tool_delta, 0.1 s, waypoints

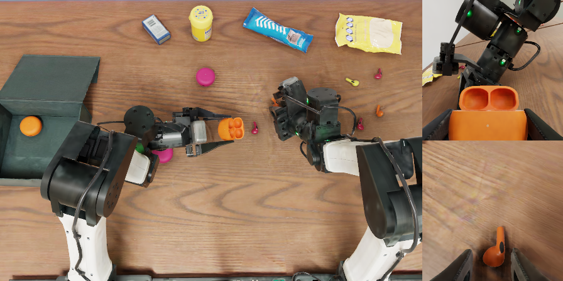R 169 883 393, -37 64 68, 88 2 47, 29. L 37 779 295, 99 0 11, 10 25 -96, 49. Camera 906, 1 94 33, 100 -1 0

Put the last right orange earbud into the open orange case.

R495500510500499499501 L500500500500500500489
